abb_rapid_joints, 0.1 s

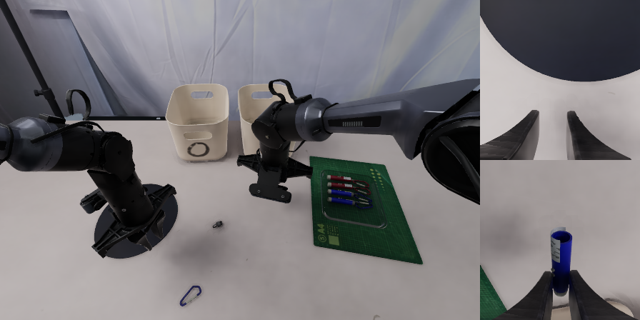R joints 37 119 -81 -18 49 -118, 379 -83 69, 31 -11 -95, 27 96 -2, 12. L joints -22 97 -47 -9 49 -71, 232 179 60, -6 -9 -99, 82 -57 0, 22. Camera -9 1 493, 74 -1 -68, -1 -100 0
T_ROB_R: MoveAbsJ [37.3,118.9,-81.3,-17.9,49.3,-117.9], vmax, fine, tool0;
T_ROB_R: g_MoveTo 12.0;
T_ROB_L: MoveAbsJ [-22.1,97.0,-46.9,-9.4,48.8,-71.1], vmax, fine, tool0;
T_ROB_L: g_MoveTo 22.0;

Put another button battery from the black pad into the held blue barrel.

T_ROB_R: g_MoveTo 0.0;
T_ROB_L: MoveAbsJ [-13.6,99.8,-50.9,-11.8,51.5,-68.6], vmax, fine, tool0;
T_ROB_L: g_MoveTo 21.2;
